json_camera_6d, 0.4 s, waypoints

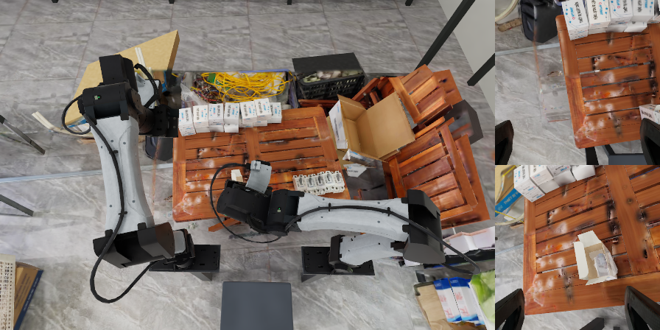R -18 59 762, -29 -31 90, 91 19 36, 79. L -232 -97 705, 1 2 100, 100 2 -1, 98. Camera 883, 0 -46 -89
{"right": {"position": [-0.018, 0.059, 0.762], "rotation": [0.282, -0.931, -0.231, 0.914, 0.187, 0.361], "gripper": 0.079}, "left": {"position": [-0.232, -0.097, 0.705], "rotation": [0.020, -1.000, 0.022, 1.000, 0.020, -0.007], "gripper": 0.098}}

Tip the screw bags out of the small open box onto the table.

{"right": {"position": [-0.018, 0.095, 0.789], "rotation": [0.112, -0.824, -0.556, 0.981, 0.001, 0.196], "gripper": 0.079}, "left": {"position": [-0.232, -0.097, 0.705], "rotation": [0.020, -1.000, 0.022, 1.000, 0.020, -0.007], "gripper": 0.098}}
